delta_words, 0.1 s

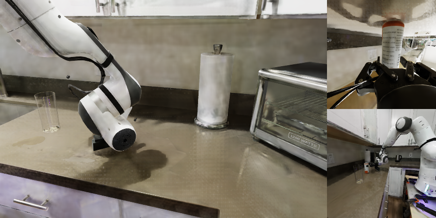R -265 322 830, -47 8 88, -88 1 -47, 74. Camera 426, 0 37 93, 100 0 0

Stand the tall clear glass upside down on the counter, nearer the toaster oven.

R right 6 down 2 near 15 tipnear 1 open 14
